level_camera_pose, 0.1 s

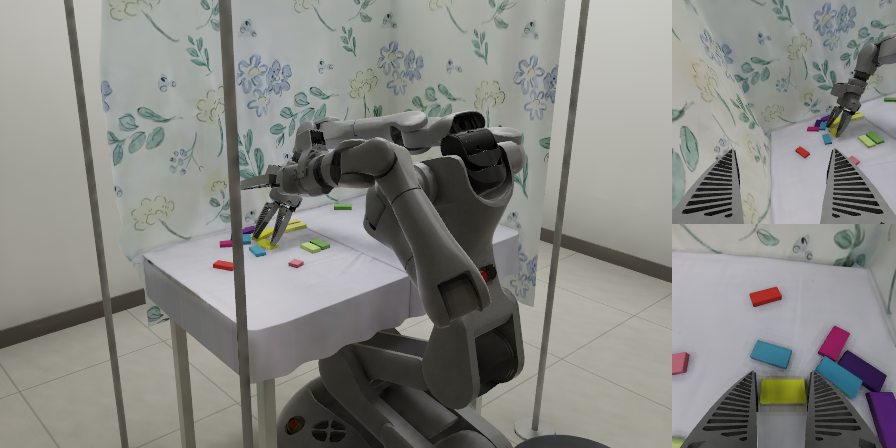R -209 734 1896, -41 81 -41, -72 -1 69, 69. L -151 456 1484, -57 37 74, 82 26 50, 119. Camera 765, 0 34 94, 100 0 0
R448683724459581459428499569069 L462614621443537574582526550119

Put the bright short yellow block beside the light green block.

R448685724460582459428500569068
